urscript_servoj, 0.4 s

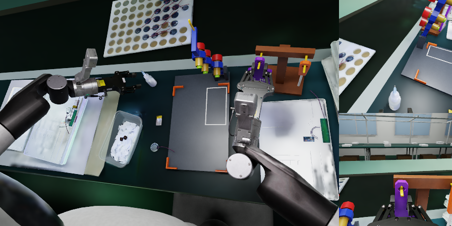R joints 10 42 -57 -112 27 -10 -69, 460 -188 176, 99 -16 4, -16 -99 0, 22. L joints -68 62 96 -76 -59 1 -38, 496 236 76, 39 -68 -62, -87 -49 0, 46. Camera 145 -199 773, 29 36 -89, 11 -93 -34
servoj([0.1761, 0.7341, -1.0018, -1.9570, 0.4716, -0.1694, -1.2041]) # right
rq_move(175) # right
servoj([-1.1820, 1.0845, 1.6838, -1.3285, -1.0356, 0.0128, -0.6708]) # left
rq_move(87) # left

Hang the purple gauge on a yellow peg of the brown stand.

servoj([0.1373, 0.7083, -0.9525, -1.9439, 0.4598, -0.1633, -1.1680]) # right
rq_move(107) # right
rq_move(85) # left
